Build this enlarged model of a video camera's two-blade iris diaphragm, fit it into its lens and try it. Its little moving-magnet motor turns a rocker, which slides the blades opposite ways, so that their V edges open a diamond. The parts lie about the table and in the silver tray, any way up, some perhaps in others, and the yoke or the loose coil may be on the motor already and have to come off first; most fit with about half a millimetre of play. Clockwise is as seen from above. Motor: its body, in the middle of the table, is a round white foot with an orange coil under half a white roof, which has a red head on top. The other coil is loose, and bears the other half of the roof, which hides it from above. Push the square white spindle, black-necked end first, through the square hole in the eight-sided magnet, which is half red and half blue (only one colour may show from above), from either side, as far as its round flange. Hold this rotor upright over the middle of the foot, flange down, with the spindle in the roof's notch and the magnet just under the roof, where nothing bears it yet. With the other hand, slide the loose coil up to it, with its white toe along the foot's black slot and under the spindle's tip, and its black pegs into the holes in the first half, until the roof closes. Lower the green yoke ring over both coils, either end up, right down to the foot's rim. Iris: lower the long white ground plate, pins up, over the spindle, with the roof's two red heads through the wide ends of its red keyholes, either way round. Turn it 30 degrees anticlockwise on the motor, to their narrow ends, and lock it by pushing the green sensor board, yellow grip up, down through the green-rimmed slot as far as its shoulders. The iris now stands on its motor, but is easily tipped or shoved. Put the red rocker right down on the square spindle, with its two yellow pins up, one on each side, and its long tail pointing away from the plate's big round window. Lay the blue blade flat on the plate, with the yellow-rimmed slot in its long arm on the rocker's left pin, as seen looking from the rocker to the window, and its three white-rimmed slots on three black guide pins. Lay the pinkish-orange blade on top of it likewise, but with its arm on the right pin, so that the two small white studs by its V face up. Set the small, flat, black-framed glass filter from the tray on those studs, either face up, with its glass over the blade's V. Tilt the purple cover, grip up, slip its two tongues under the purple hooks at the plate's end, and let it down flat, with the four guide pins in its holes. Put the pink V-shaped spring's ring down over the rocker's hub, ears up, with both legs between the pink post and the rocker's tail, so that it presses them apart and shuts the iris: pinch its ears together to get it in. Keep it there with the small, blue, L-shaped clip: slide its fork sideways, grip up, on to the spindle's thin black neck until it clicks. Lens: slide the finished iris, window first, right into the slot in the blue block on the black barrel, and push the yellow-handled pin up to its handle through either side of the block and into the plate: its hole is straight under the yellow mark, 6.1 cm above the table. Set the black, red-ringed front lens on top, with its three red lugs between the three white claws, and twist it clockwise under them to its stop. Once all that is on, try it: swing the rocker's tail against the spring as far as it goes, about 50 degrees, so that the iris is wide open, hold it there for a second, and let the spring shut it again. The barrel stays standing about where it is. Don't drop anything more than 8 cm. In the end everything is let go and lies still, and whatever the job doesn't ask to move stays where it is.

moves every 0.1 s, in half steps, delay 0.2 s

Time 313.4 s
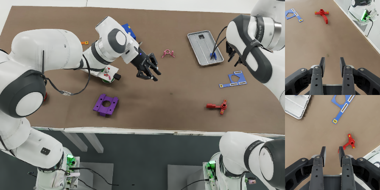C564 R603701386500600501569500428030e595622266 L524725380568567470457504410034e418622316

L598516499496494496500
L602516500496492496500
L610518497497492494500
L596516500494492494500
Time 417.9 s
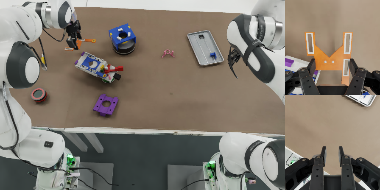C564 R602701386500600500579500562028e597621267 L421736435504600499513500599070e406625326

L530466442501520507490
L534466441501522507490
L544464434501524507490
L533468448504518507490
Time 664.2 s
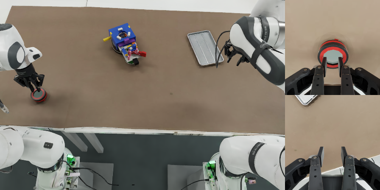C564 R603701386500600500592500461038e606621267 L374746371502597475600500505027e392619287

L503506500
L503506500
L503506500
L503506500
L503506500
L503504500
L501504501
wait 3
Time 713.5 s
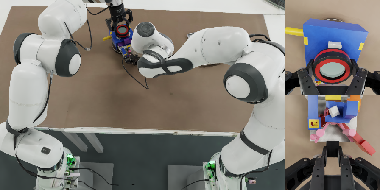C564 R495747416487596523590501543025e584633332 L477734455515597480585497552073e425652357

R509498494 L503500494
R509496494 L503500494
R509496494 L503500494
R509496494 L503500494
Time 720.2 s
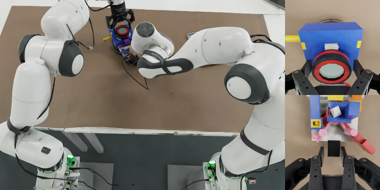C564 R495746415488597523590501544037e584632331 L477733455512596476592499539083e426657360

R504498501
R504498501
R504500501
R506500500
R506500500
R504494499 L497490503
R506488497 L496478504
R506478494 L493456510
R509468492 L493438516
R510458487 L484428513501498501500
R513448482 L477428508503494503500
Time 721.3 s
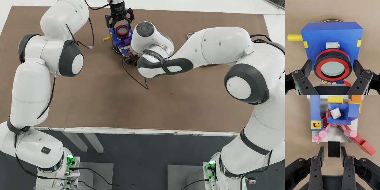C564 R495746416487596523590501544037e584632331 L477731455511596476592499539083e426656360

R514446477 L458442489503492503500
R513448476 L439452470504490504500
R516454476 L431462456501488504500
R518456482496502501500 L424470443503488506500
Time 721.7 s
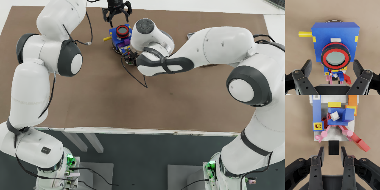C564 R495740415488596524591501543037e585630329 L473721456511597478591499542083e425654358

R523454486491508506500 L422476433504488504500
R527450490490514507500 L421482429506488506500
R525460492493510504500 L441490443504492504500
R524460499491512506500 L439490442504492504500
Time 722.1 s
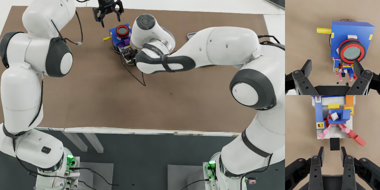C564 R495735414487597523592504538037e586628326 L463715450510597480588501547083e421642350

R523462503489516508500 L437492442506490506500
R525460509487522510500 L427492440507490507500
R521468507490516507500 L442492453507492507500
R523470511490518507500 L436490450508492509500
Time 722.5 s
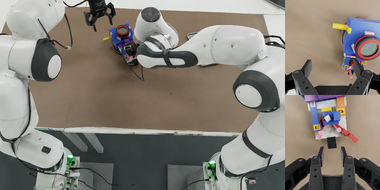C564 R498730416485597520595509530037e587627324 L454713441510598481585501552083e416633340

R524474513487522510500 L432488449508492509500
R525472517486526511500 L422488445510492510500
R523478514489520508500 L435490457510494510500
R521484518487522507500 L432488455510494510500
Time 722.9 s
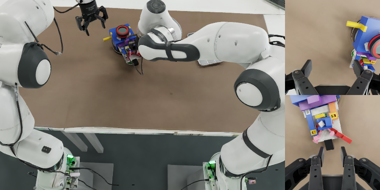C564 R500726419482597516597514519037e588627324 L446712434511598482582501557083e412627330

R520490520486524508500 L429488452510494513500
R521494527484528510500 L421488446510492513500
R515498524489520508500 L435490460508494511500
R514510525486520508500 L432488457510494510500
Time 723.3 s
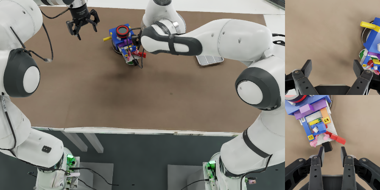C564 R504724422480597514598519506037e590627325 L437710426510598484579502561083e408623321

R511520525484524510500 L428486456511494511500
R513524530482528510500 L420486450513492513500
R510520524486520508500 L436488462511494511500
R506524520486516508500 L435486457511494511500
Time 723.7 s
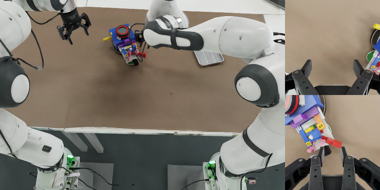C564 R507725426478597511597522494037e590628328 L429709419509599486576502565083e405620311

R501528513489514508500 L429484455510494513500
R501532510487516507500 L420484450510492513500
R501524507491512506500 L435484463510494513500
R499512507494508506500 L431484462511494511500
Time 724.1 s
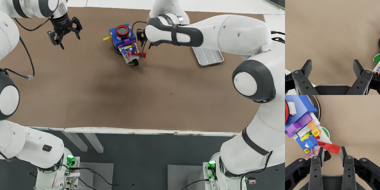C564 R508729429477597507596524484037e590630331 L420708411508599488573502568083e402619302

R497502506497504506500 L428482459513494513500
R496498504 L418482452513492513500
R497496503 L435484463511494511500
R497498503 L432482460511494511500
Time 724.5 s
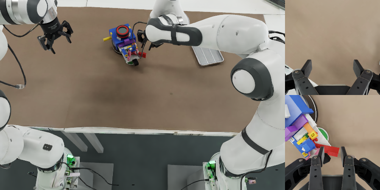C564 R508732429476597505595524480037e590631333 L411707404507599491570502572083e399618292

R499498504 L427480457511494514500
L421480455511492514500
L436482467510494513500
R496500499 L442482467508496511500
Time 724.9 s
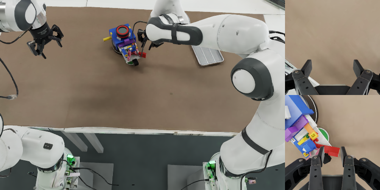C564 R509731430475597505594525478037e590631333 L403705397506600493566501575083e397619283

R496502499 L446482472508496511500
L446482474507496513500
L449482477507498513500
L459484484507498513500
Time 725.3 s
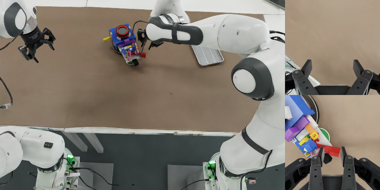C564 R508731430474597505594526478037e591631333 L397704392506600496563500578083e396621276

L462484487506500511500
L463484489506500511500
L462484490504500513500
L462484490504500513500
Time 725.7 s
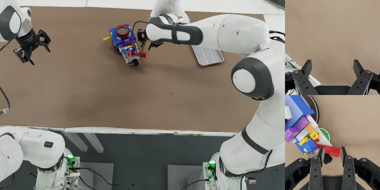C564 R508731430474596505594526478037e591632334 L393704389506600497562499579083e396622272

L462484487504500513500
L462482487504500513500
L466482489504500513500
L470484493503502511500
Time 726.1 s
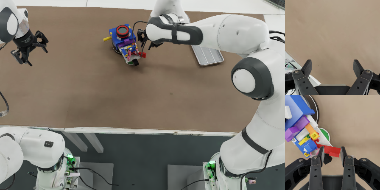C564 R508731430474596505594526479037e591632334 L391703388505600498561498580083e396622270

L475484494503502511500
L476486496503502511500
L476486499503502511500
L476486499503502511500
